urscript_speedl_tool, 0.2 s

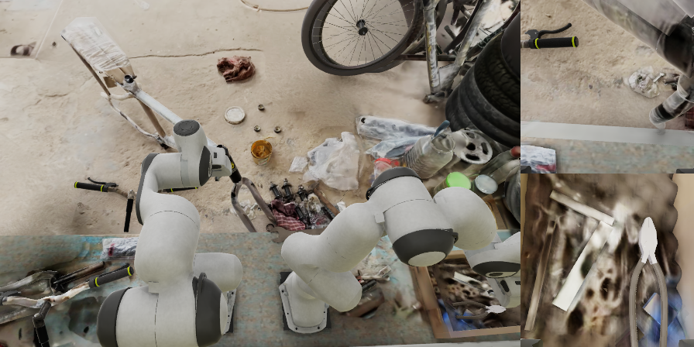R 754 1035 182, 13 98 -16, 8 -17 -98, 71. L -180 937 494, 2 100 -2, 100 -2 7, 78. Camera 1390, 1 88 48, 100 -2 0

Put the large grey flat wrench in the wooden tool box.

speedl(in_tool([-0.152, -0.325, 0.071, 0.32, -0.20, -0.03]), a=5) # right
rq_move(23) # right
speedl(in_tool([0.000, 0.000, 0.000, 0.00, 0.00, 0.00]), a=5) # left
rq_move(0) # left
